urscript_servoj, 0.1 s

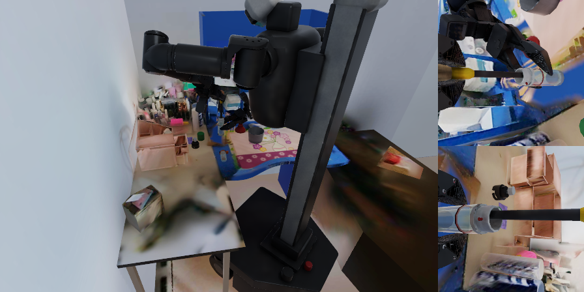R joints 3 -38 30 -88 -20 -11 33, 388 -91 55, 47 81 -36, 87 -50 -1, 38. L joints -101 37 -122 -118 -93 -13 -8, 383 -89 230, 19 -73 -66, 97 26 -1, 17. Camera -418 845 795, 54 -61 -58, -75 -66 0
servoj([0.0528, -0.6672, 0.5308, -1.5315, -0.3463, -0.1848, 0.5676]) # right
rq_move(150) # right
servoj([-1.7677, 0.6442, -2.1306, -2.0610, -1.6183, -0.2280, -0.1316]) # left
rq_move(208) # left

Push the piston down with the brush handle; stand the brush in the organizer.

rq_move(73) # right
servoj([-1.8327, 0.7187, -2.0483, -2.1225, -1.5491, -0.3198, -0.1248]) # left
rq_move(255) # left
